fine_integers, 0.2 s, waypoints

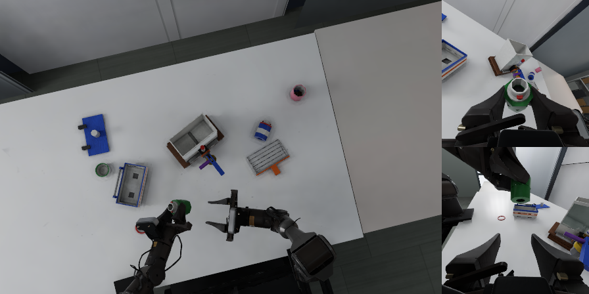R 233 -26 121, 32 90 -28, 95 -32 5, 61. L 274 73 199, 78 -46 -43, -12 -78 61, 45. Camera 237 -64 1499, 15 -3 -99, -22 -98 0
23284,-2616,12117,-16741,-12548,-13008,6109,27428,7262,19893,22156,2345,11284,4486

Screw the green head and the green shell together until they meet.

22827,-1488,8284,-17134,-13144,-11911,6152,26592,8015,16543,22958,2123,11774,3352
